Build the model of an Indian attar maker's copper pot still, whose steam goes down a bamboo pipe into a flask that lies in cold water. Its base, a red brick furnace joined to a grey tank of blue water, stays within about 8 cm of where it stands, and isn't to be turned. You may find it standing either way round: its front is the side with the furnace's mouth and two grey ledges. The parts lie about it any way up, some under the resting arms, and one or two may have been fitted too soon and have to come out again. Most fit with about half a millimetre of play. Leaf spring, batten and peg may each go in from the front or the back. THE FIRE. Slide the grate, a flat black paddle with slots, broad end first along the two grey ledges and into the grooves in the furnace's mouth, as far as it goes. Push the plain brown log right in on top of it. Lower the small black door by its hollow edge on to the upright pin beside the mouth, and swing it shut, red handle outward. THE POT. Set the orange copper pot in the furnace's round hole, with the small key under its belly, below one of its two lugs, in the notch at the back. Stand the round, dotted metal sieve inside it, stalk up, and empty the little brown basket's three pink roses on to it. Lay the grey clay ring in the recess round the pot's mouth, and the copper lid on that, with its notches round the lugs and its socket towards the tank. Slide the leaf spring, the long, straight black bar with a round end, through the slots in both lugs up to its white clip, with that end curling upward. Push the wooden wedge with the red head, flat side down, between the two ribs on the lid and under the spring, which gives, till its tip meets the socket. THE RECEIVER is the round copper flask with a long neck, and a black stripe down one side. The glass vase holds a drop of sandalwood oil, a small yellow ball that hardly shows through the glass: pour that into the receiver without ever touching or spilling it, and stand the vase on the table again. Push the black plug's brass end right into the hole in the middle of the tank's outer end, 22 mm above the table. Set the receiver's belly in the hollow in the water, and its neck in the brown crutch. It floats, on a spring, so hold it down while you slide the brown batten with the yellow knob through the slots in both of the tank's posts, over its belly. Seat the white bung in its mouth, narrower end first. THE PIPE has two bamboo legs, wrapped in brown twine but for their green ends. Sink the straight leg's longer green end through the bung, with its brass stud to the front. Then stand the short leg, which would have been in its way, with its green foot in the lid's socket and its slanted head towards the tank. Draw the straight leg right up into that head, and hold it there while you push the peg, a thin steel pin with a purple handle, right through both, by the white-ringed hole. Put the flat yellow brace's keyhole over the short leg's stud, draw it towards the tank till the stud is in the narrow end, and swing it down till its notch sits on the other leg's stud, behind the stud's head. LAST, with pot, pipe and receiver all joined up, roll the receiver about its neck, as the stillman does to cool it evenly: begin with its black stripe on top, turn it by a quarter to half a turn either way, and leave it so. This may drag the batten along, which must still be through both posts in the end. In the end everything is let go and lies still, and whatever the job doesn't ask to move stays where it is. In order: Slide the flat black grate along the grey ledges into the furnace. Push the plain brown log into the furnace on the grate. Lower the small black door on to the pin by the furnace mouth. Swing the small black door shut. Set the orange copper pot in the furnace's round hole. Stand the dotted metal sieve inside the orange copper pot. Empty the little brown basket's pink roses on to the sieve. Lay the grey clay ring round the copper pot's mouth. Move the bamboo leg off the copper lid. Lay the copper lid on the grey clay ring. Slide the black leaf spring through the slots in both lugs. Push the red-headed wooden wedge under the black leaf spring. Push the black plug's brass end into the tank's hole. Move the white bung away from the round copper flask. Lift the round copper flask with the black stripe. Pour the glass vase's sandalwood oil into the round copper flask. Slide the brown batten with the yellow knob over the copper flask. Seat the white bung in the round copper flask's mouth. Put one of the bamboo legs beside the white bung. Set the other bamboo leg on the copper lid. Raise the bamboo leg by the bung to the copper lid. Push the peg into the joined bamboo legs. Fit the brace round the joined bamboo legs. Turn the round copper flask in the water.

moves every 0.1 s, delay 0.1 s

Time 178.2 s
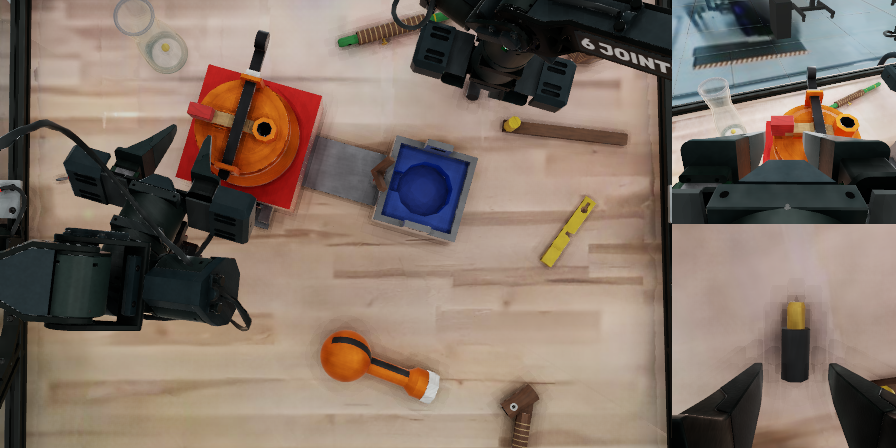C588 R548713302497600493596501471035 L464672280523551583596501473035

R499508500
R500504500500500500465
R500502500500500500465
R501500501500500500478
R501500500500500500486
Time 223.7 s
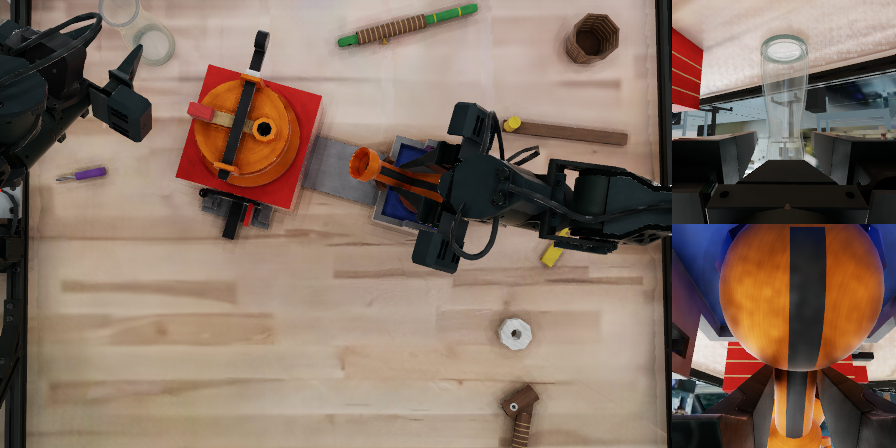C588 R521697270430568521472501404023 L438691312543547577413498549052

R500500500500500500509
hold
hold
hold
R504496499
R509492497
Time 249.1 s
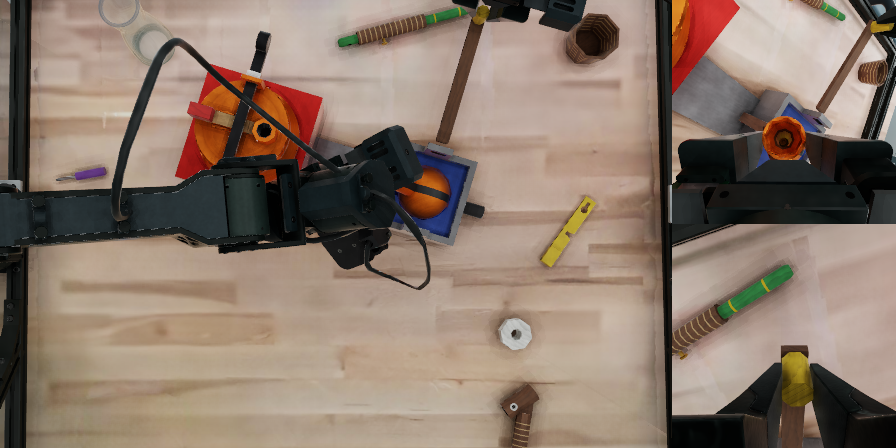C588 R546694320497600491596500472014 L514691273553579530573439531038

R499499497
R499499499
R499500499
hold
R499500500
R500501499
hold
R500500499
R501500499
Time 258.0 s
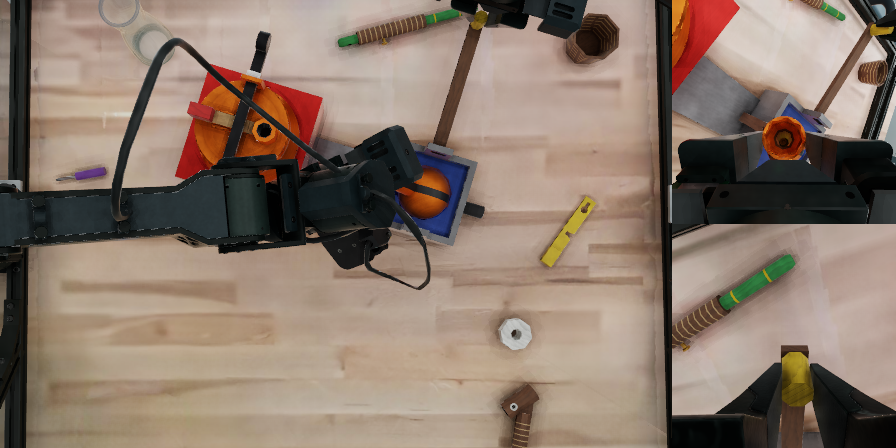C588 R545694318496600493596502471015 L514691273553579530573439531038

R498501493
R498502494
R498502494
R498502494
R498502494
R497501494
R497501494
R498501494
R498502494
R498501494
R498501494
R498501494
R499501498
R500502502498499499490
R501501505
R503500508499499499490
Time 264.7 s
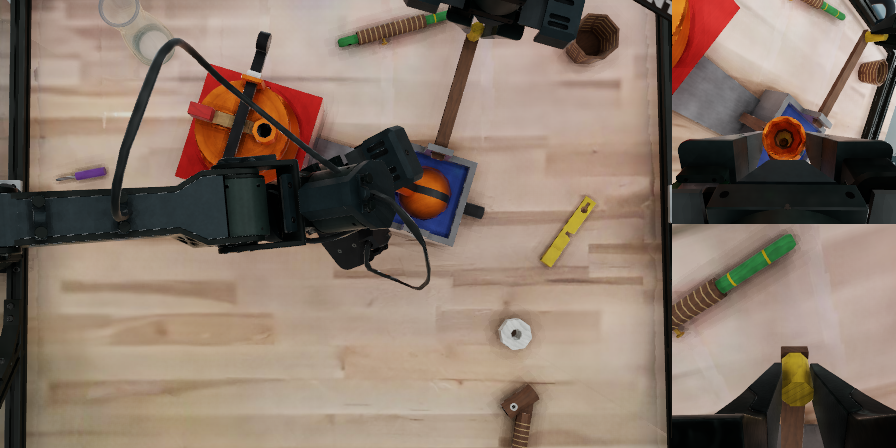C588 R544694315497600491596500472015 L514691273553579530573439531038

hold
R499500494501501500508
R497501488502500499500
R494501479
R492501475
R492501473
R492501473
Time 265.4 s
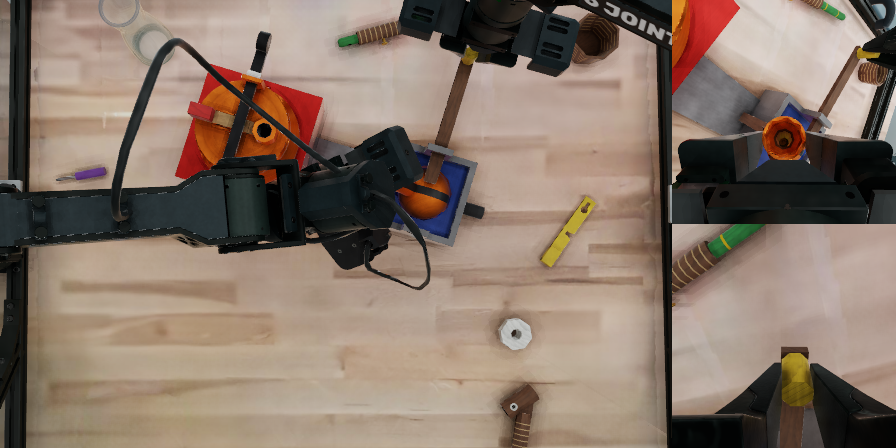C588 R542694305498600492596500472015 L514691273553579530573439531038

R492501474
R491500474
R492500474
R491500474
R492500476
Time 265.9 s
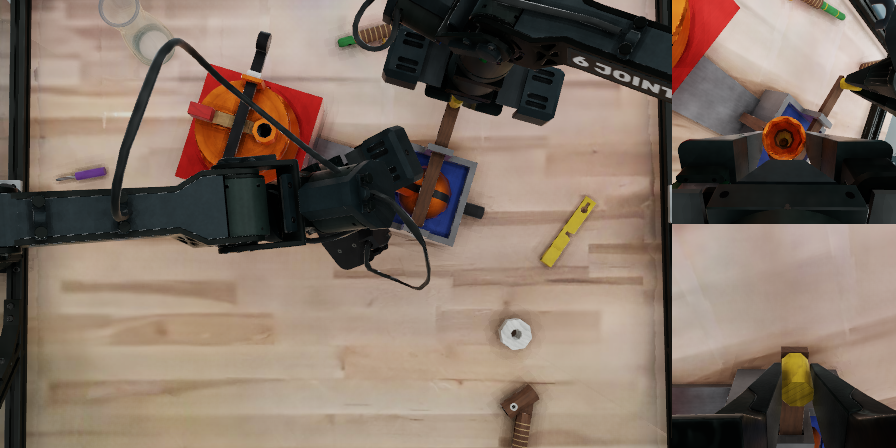C588 R538694294498600494596500472015 L514691273553579530573439531038

R493501478
R494501482
R496501488
R499500498500501500508
hold
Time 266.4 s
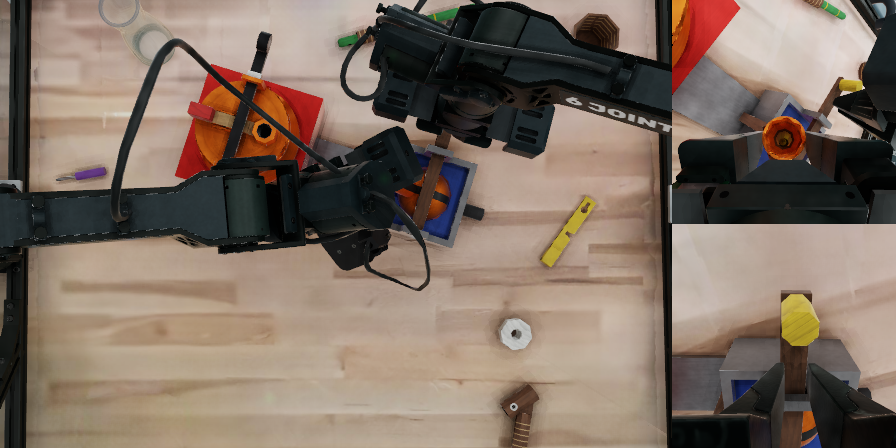C588 R536694285498600493596500472012 L514691273553579530573439531038

hold
R500500500500499501508
hold
hold
R500500500500500500508
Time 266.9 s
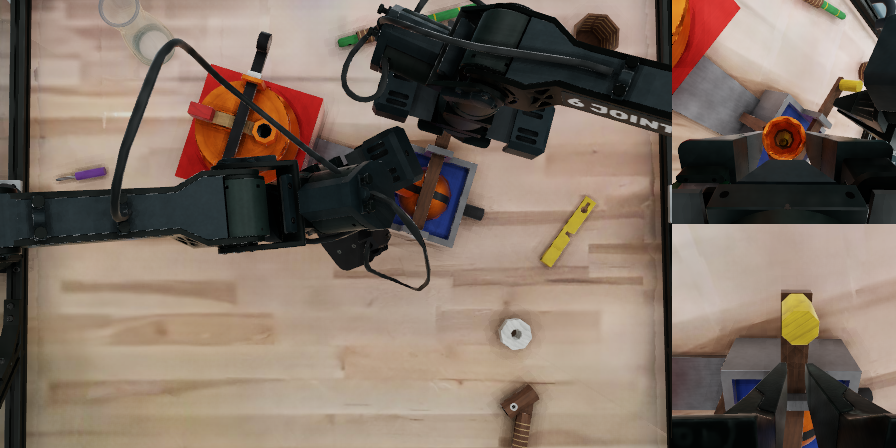C588 R536694285497600493596501472010 L514691273553579530573439531038

hold
hold
R500501500500500500508
hold
hold
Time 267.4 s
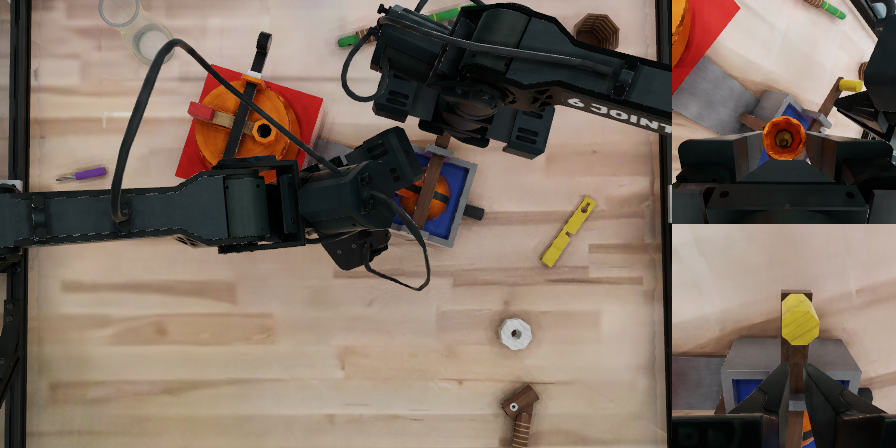C588 R536694285497600493596501472007 L514691273553579530573439531038

R500499500500500500508
hold
hold
R500500500500500500508
hold
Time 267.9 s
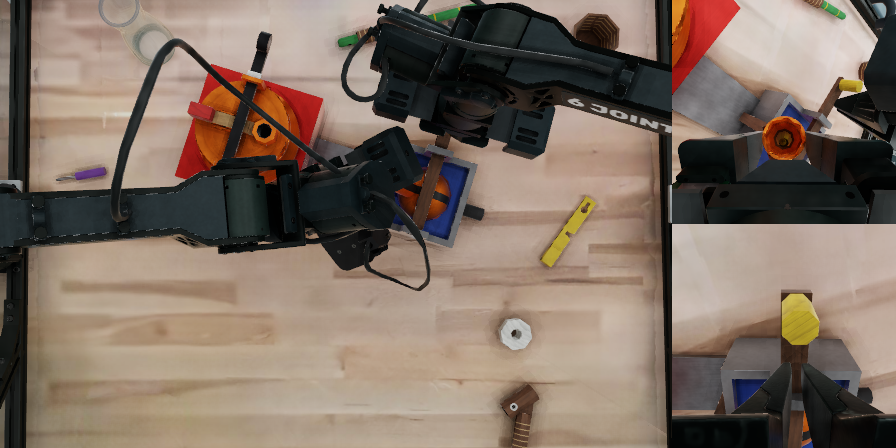C588 R536694285497600493596501472005 L514691273553579530573439531038

R500500501500500500516
R500500500500500500517
R500501500500501500511
hold
hold
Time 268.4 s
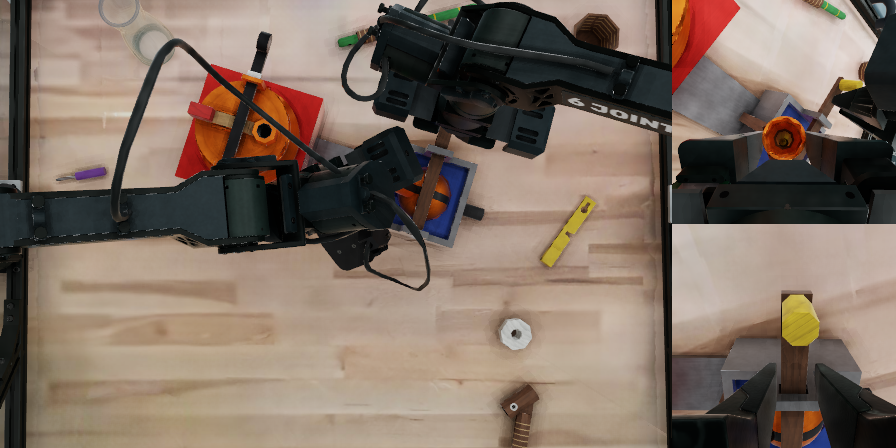C588 R536694285497600493596501471021 L514691273553579530573439531038

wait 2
R500494501
R500488501
R500482501
R501481501
R500485501
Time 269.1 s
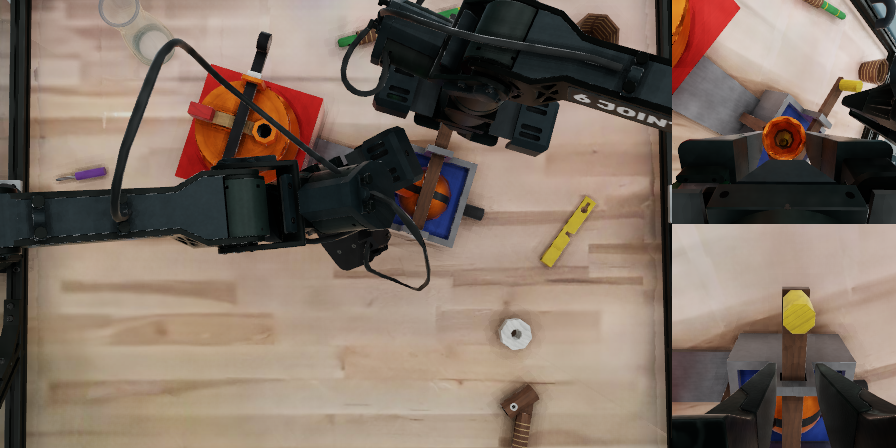C588 R536689285497600493596501471021 L514691273553579530573439531038

R500491501
R501497501
hold
hold
hold
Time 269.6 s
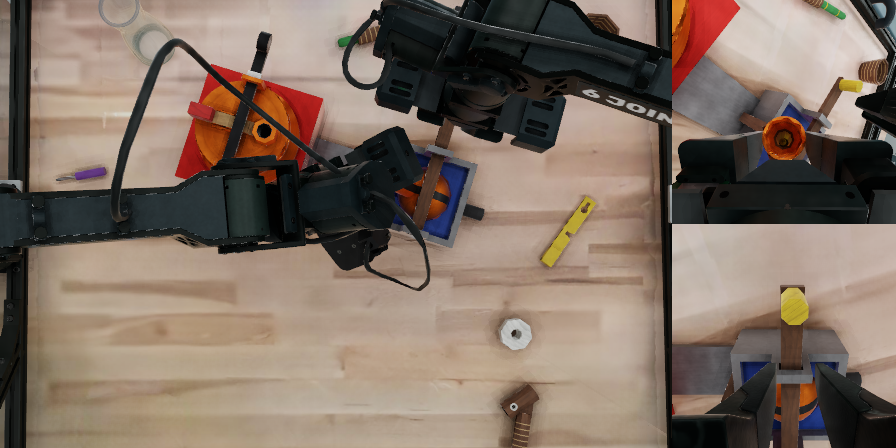C588 R536686286497600493596501471021 L514691273553579530573439531038

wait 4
L499500501499499499490
L498500501499499498490
L499499501
hold
hold
hold
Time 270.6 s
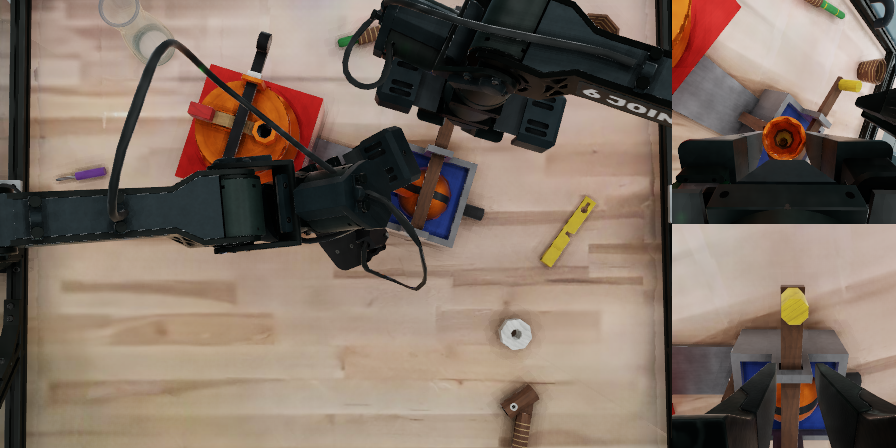C588 R536686286497600493596501471021 L514691273554578530572438531038

hold
L499499501500500498490
L498499502
L498499501499500498490
L498499500
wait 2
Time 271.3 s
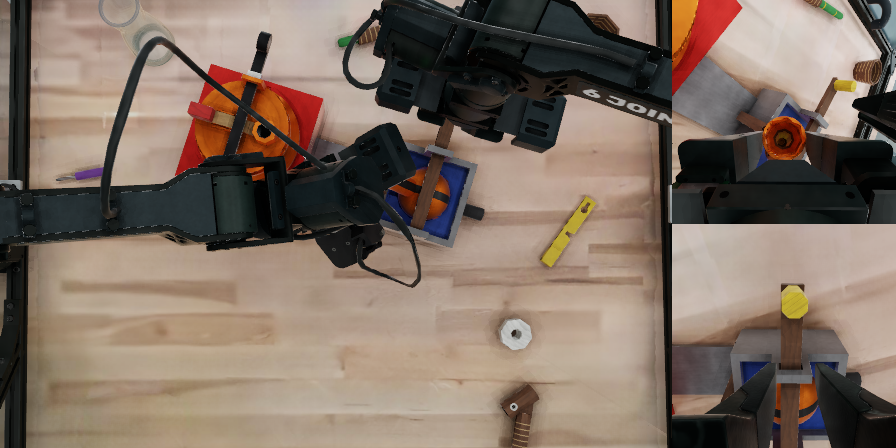C588 R536686286497600493596501471021 L514690273557577529570436532038

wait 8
R500494502497499501500 L501501500
R501488503495498502500
R503479508488496507492 L501500499500500501490
R506474511483494511492
R506484514480495512490
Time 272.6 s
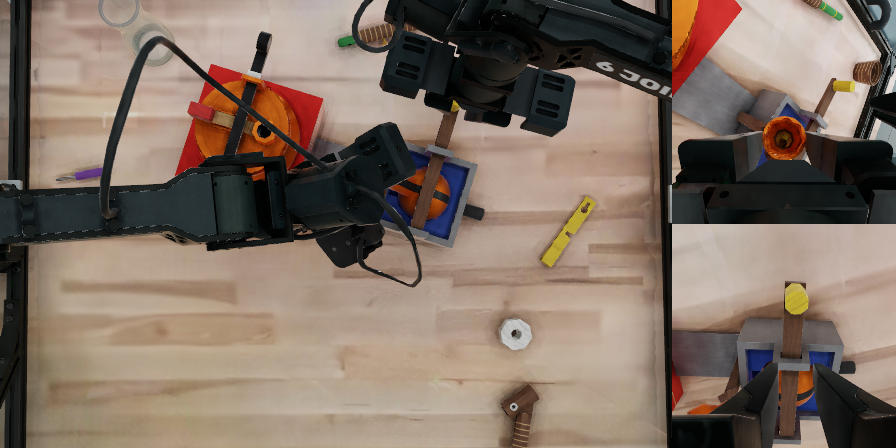C588 R537680288491598482597504474016 L514690273557577529570436532038

R505498514481496512494
R503520517479498512500
R502534520478499512500
R503540516481500510500
R503537513485501508500
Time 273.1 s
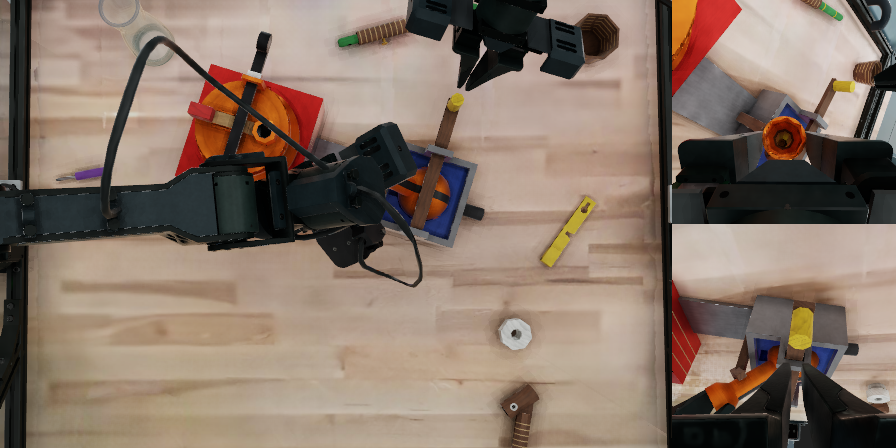C588 R539687297474582448596515475006 L514690273556577529570437532038

R501529505489501505500
R500522502493501504500
R500513498497499502500
R499507498
R499503499
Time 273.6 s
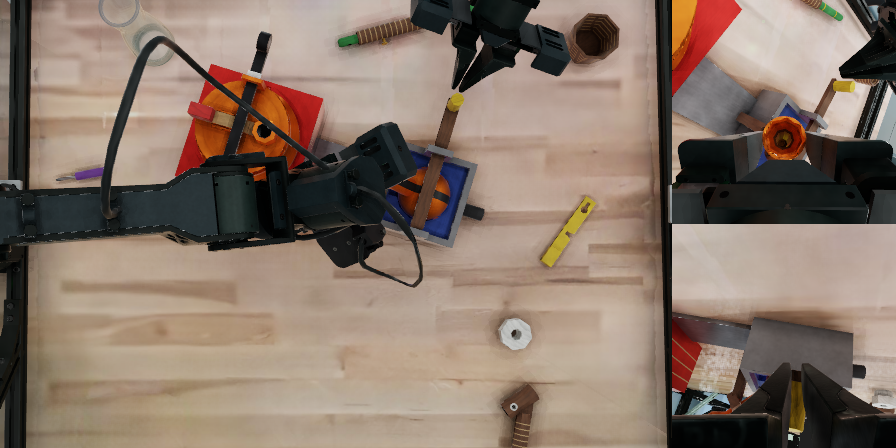C588 R539698299468572438594518472006 L514690273556577529570437532038

hold
hold
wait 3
L501500500501500501490
L501501500501500502490
hold
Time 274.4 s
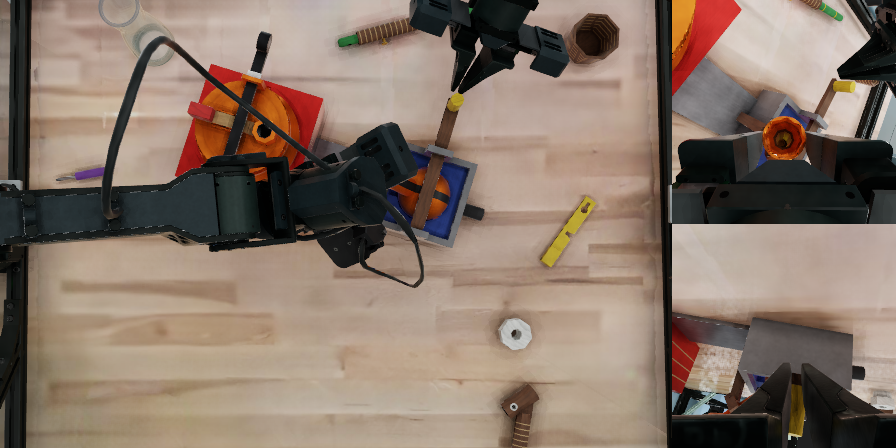C588 R539699298468571438594518473006 L514690273555578530571437532038

L500501499500500502490
hold
hold
hold
hold
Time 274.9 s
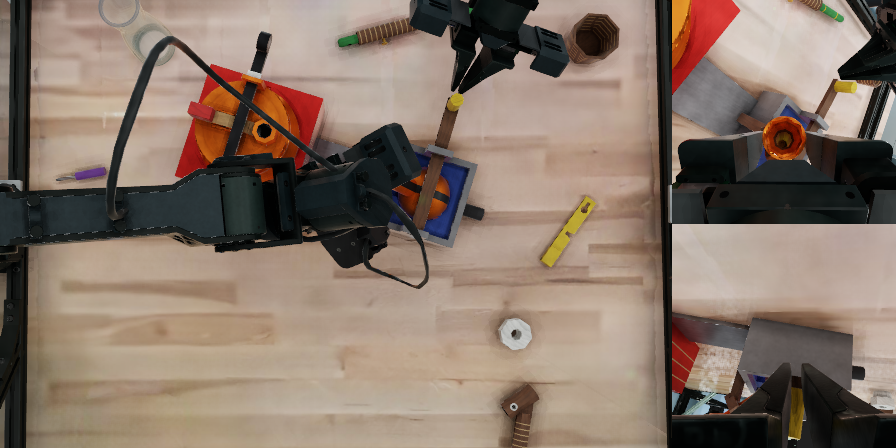C588 R539699298468571438594518473006 L514690273554578530572438532038

hold
R499500496
R498500492499500501500
R497500491
R498500493
R499499496
R499499497
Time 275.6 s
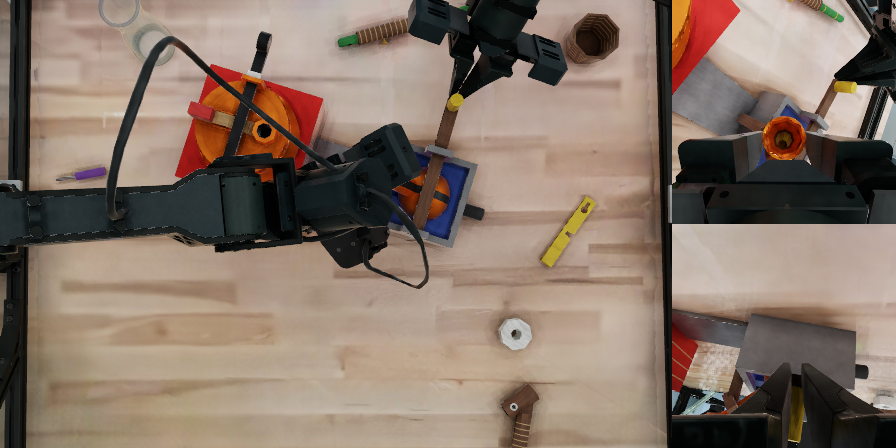C588 R539699296467571438594519472006 L514690273554578530572438532038

R499499497
R499500497
R499500497
R499499497
R499499497
R499499497
R499499498
R499500498
R499499498
R499499498
R499499497
R499499498
R499499497
R499500497
R499500498
R500499500500500500525
R501499503500500500525
R500499502499500500515
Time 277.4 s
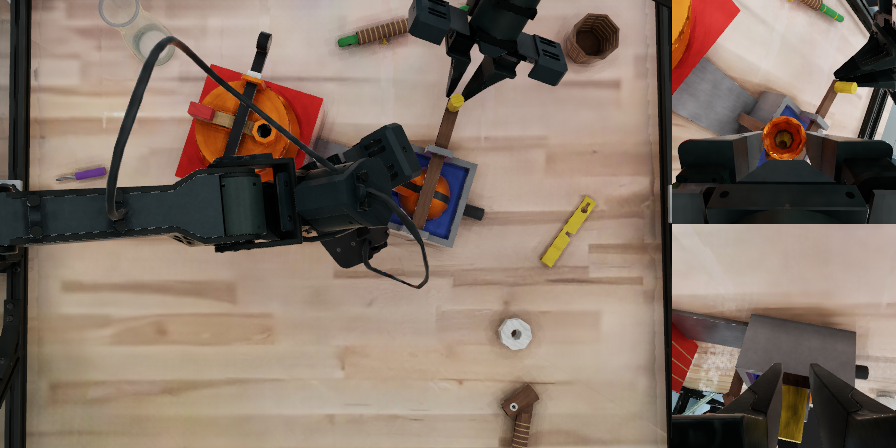C588 R539699296467571438594519472021 L514690273554578530572438532038

hold
R499500499500500498500
R499500496500500495500
R498501494499500493500
R498502493499501491500
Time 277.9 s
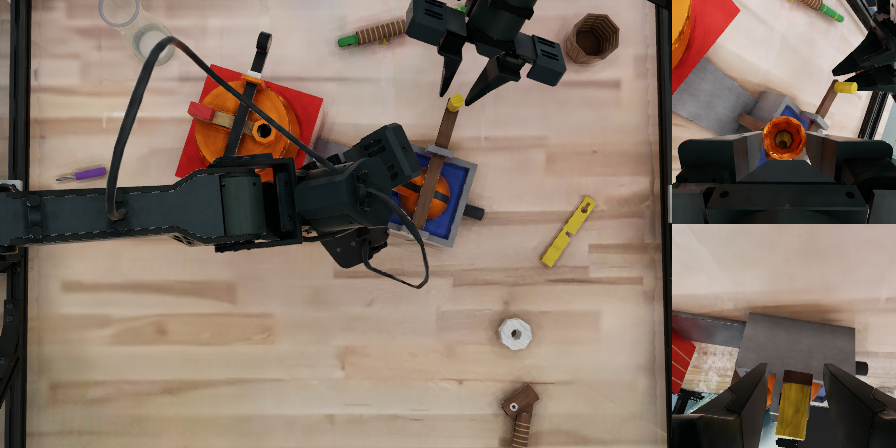C588 R539699295470572437595515472030 L514690273554578530572438532038

R498501492499501491500
R498500493499501492500
R498500496499501494500
R499500497500500496500
R500500499500500498470
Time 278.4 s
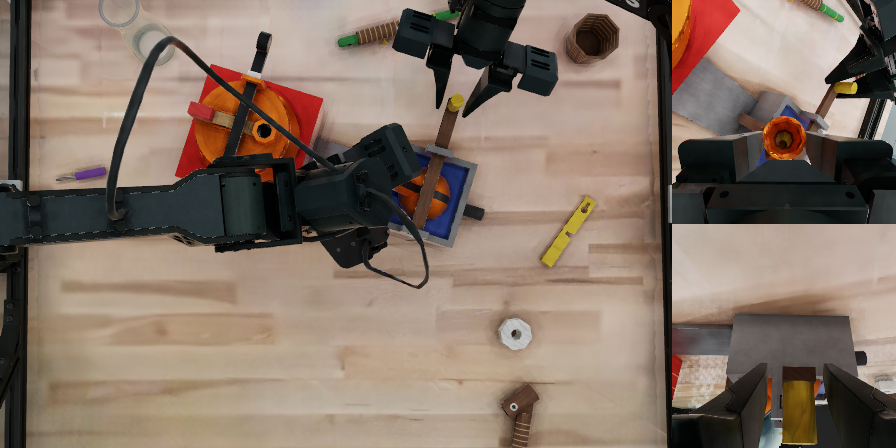C588 R538699292479574436596502471030 L514690273554578530572438532038

R500500499500500500471
R499500500500500500483
R500500500500500500486
R499500500500500500486
R500500500500500500486
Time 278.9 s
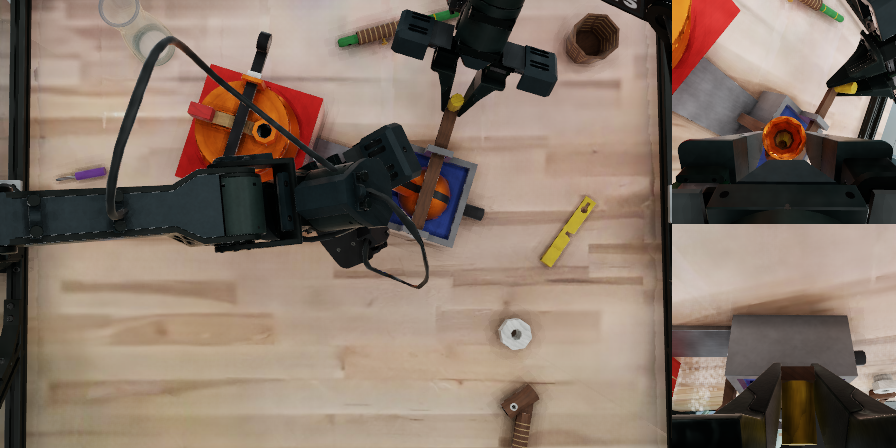C588 R538700292480574436596501471015 L514690273554578530572438532038

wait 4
R499500497
R498500493
R498500493
R498499493
R498500494
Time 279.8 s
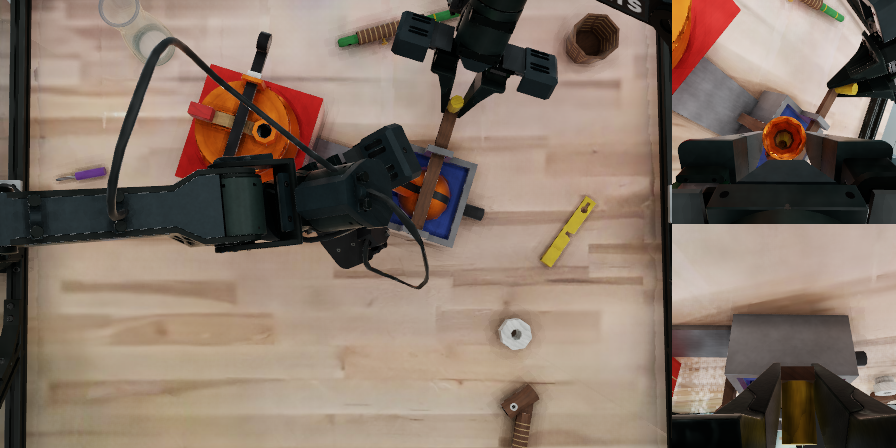C588 R538699291480575437595501470016 L514690273554579530572438532038

R499501495
R499500496
R499501496
R499500497
R499501496
R499501496
R499500496
R499500496
R499501496
R499500496
R499500496
R499500496
R499501496 L501500500
R499501497 L501500500501500501490
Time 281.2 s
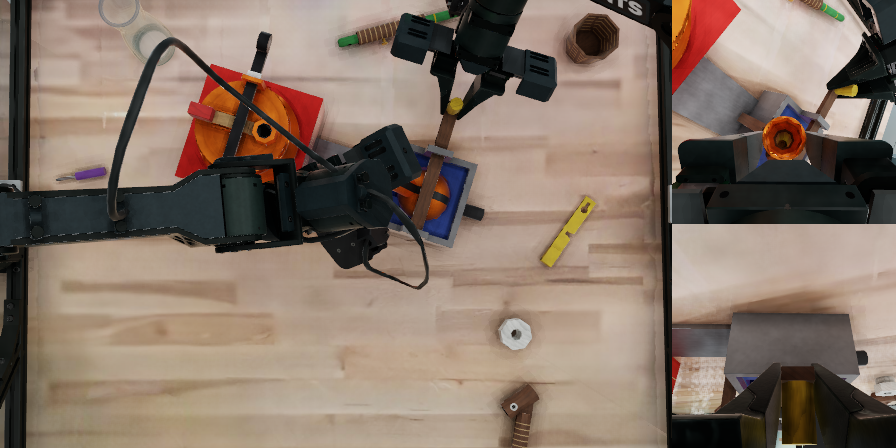C588 R538699291480576438596501470016 L514690273554579530572438532038

R500500497 L501500500
R500501498 L502500499501501501490
R499501497
R499500499
R500500500
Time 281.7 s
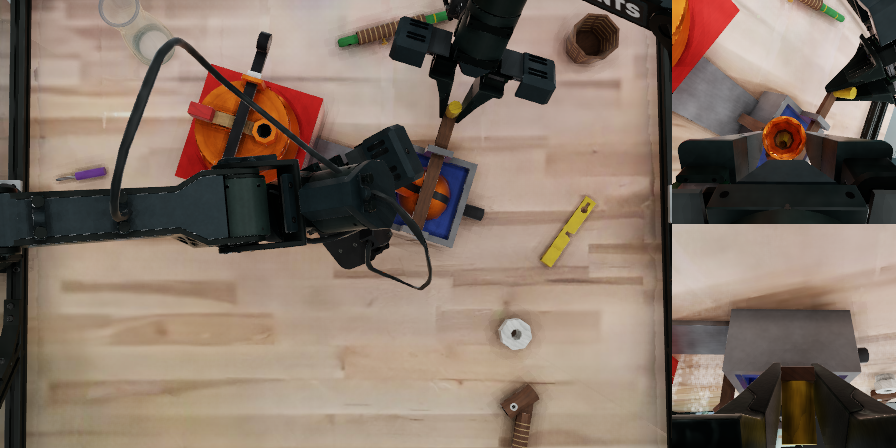C588 R537699290480575437596501471016 L514690273553579531573439531038

hold
R499500495
R497501490
R496500486
R496500487
R497500491
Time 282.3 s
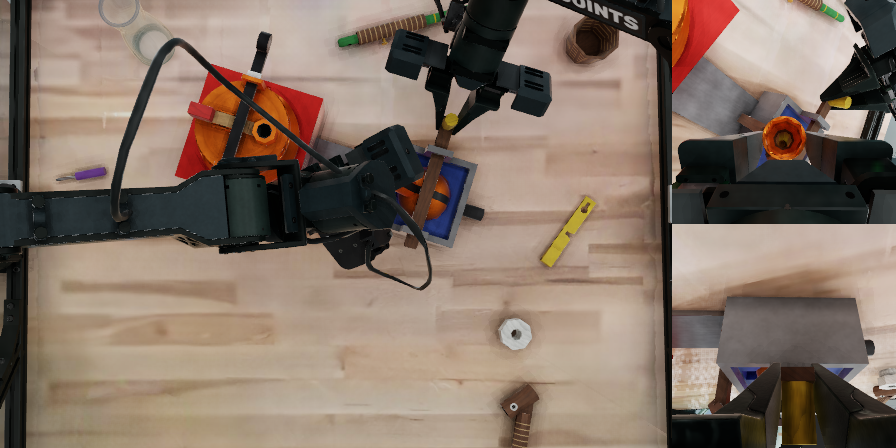C588 R536699285480574436596501471016 L514690273553579531573439531038

R498500494
R499499498
hold
hold
hold
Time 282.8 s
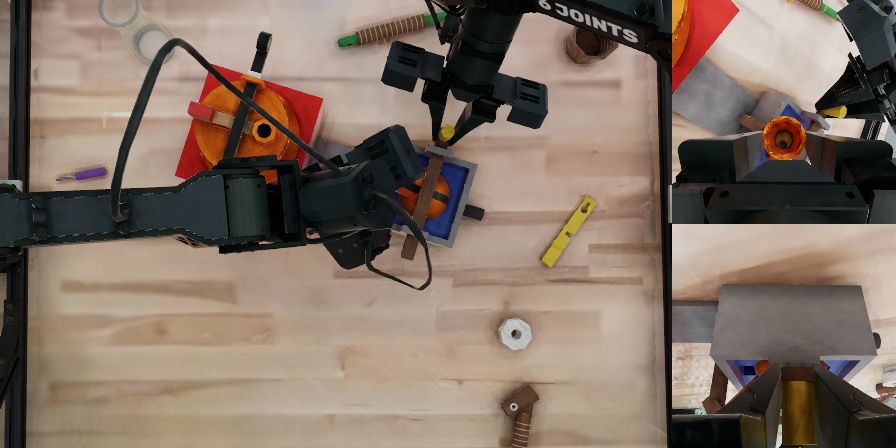C588 R535699283480574436596500471015 L514690273553579531573439531038

hold
hold
R500500501501500500514
R500500501501500500514
R500500500500500500512
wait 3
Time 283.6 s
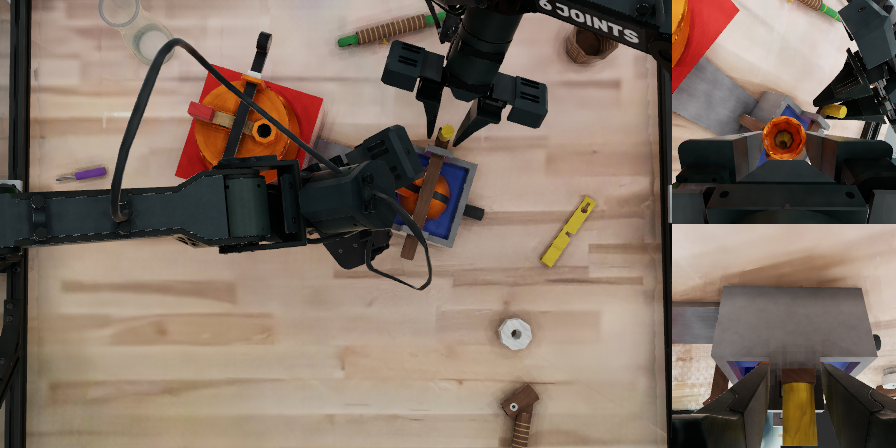C588 R535699283480574436596501471028 L514690273553579531573439531038

hold
R502495505
R503491508
R503487511
R504486511
R503489509
R502494505
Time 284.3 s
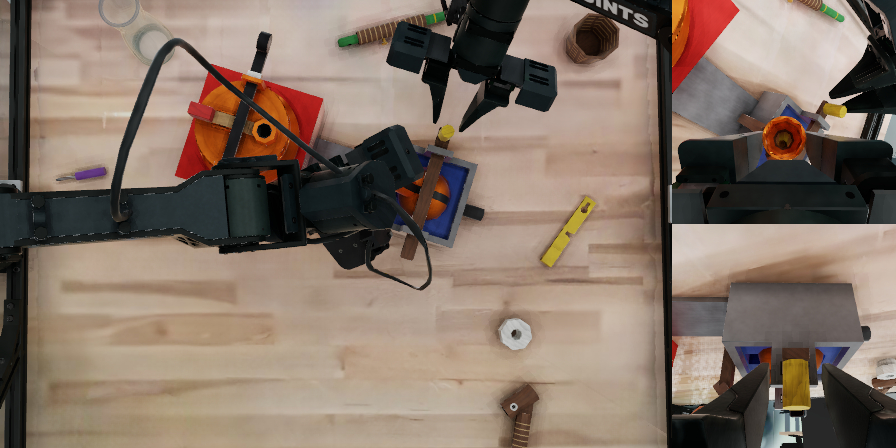C588 R536694287480574436595500470028 L514690273553579531573439531038

R501498502
hold
hold
hold
L501500500500500501514
L501500500500500501513
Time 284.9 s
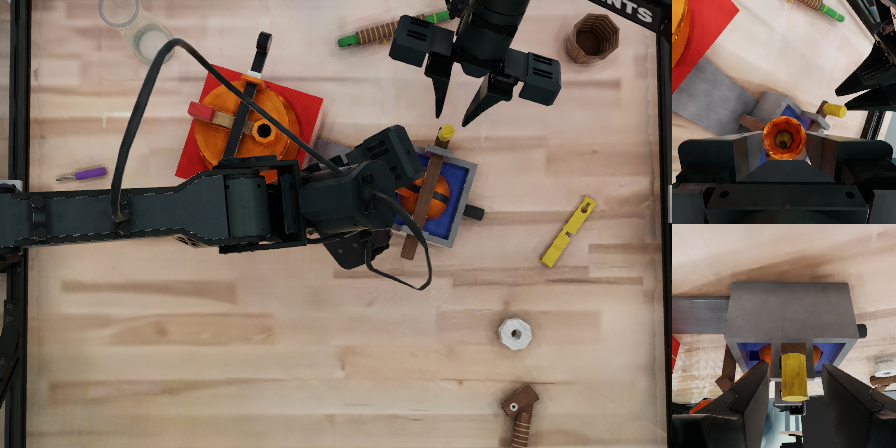C588 R537693288480574436596500470028 L514690273553579531573439531038

L501500500500500500511
L500498499
L500498498
hold
hold
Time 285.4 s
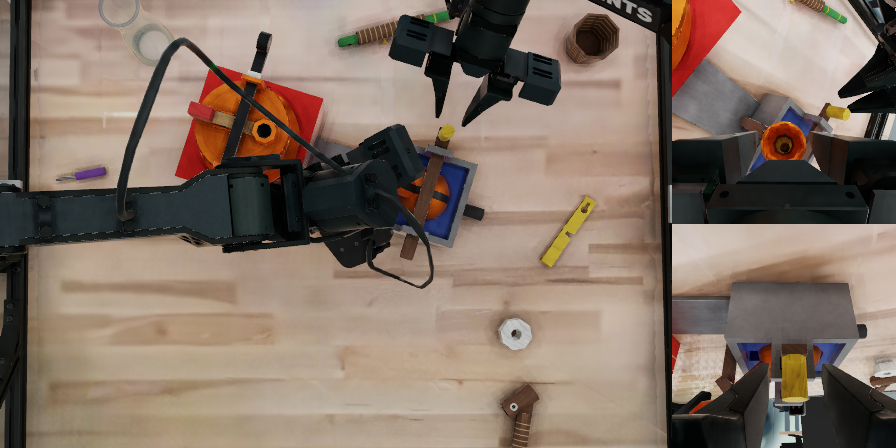C588 R537693288480574436596500470028 L514691273552580531574440531049

L499495496
L496491492
L495489487
L495487487
L496490491
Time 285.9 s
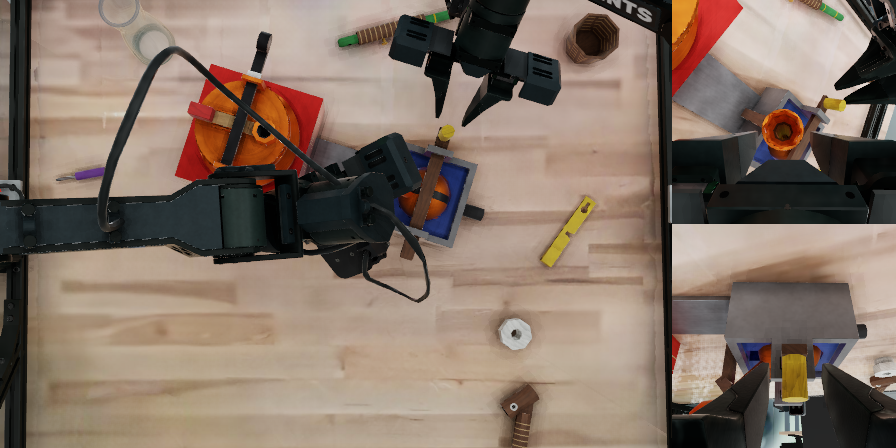C588 R537693288480574436596500470028 L513688270552580531574440531049

L498494494
L499498498
hold
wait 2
R501495501502500501500 L498494499
R501489503503500503500 L495488497
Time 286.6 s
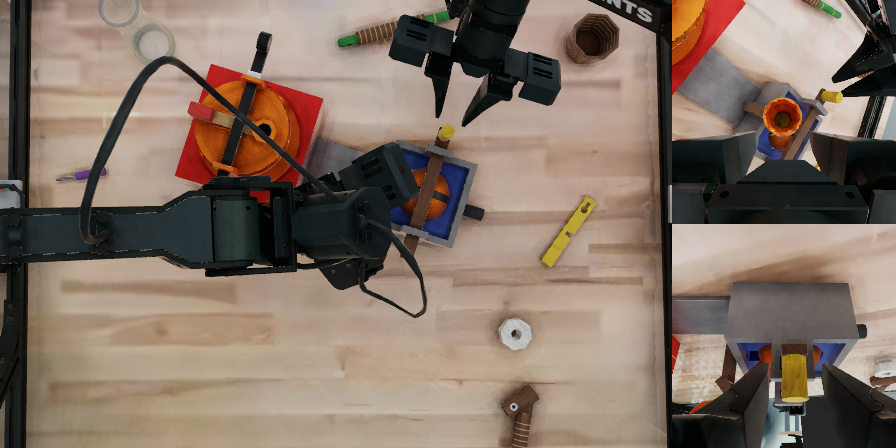C588 R537693288480574436596501471028 L512685268552580531574440531049

R504485499506495509500 L484478493497499499500
R507484493508490515500 L474470490495499497500
R510490483512482521506 L457475486489497495500
R511496474515476526506 L444482482485495494500
R514503467517472528510 L436488480482494494500
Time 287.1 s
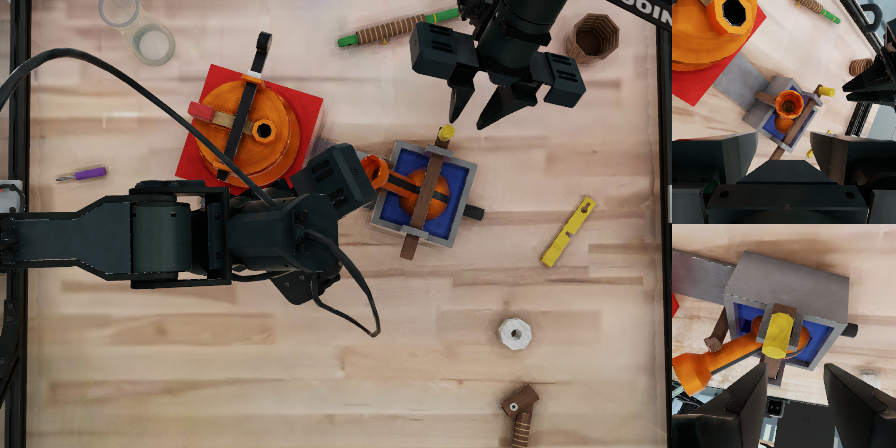C588 R540687284473577442596526489032 L499674263555579526569439539049

R515506464518469529507 L434491480482493494500
R517509463518468529511 L436492481482494495500
R517510463518468529508 L438493481482495496500
R517510463519469528511 L449496485485495497500
R517510464519469528507 L459498487488496498500
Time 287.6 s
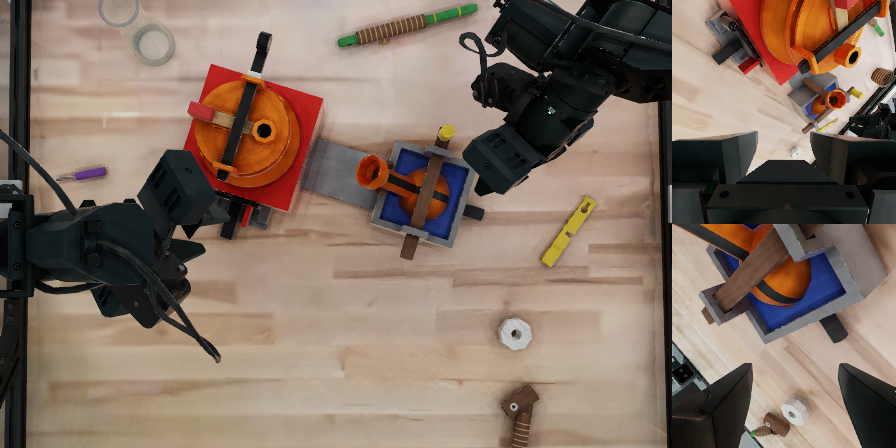C588 R549691265462577449556563553049 L466668252562578507557450565049

R516510465519468528509 L471500491492497499500
R516510466519468528506 L478499494494498499500
R516511466519468527500 L487500496496499499500
R516510467519467528500 L492500497
R516511467519467527500 L496501499
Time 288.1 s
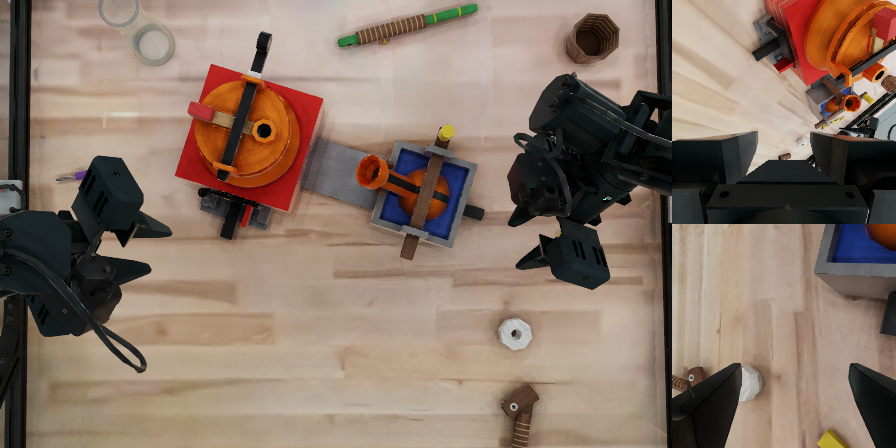C588 R557695250455573449493554584058 L456668249563577502554454571049

R515511468518468528500
R513513469516469526500
R511515471515470525500
R506515475511475520500
R504515478508479515500
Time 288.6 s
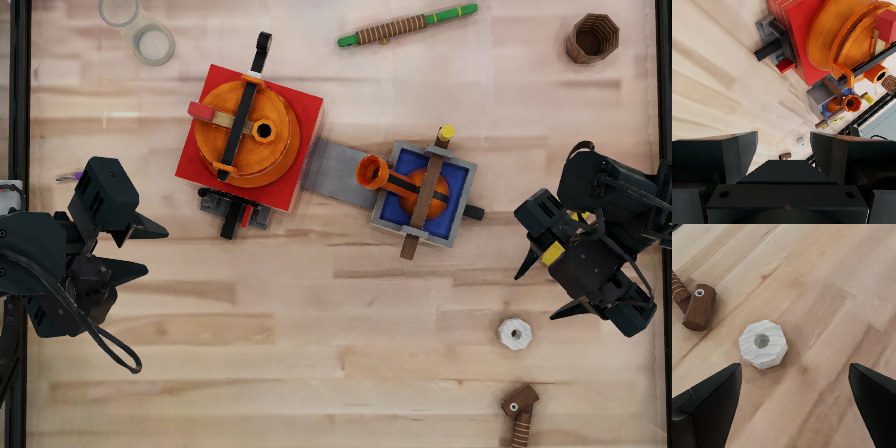C588 R563702234452567443432513572058 L456668249564577502553454571049

R501513484504486508500
R499512487502491504500
R499508493501495502500
R500505495500497501500
R500502499
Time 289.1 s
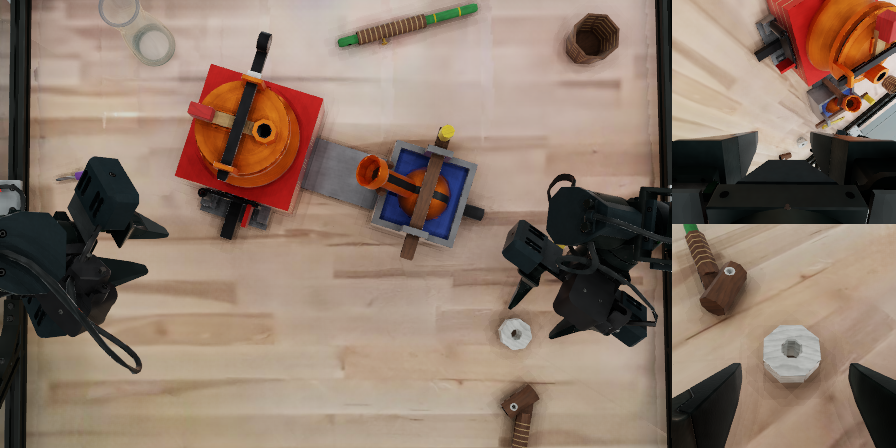C588 R563707228456565438419501558058 L455668249564577502553454571049

R500501499
hold
hold
hold
hold
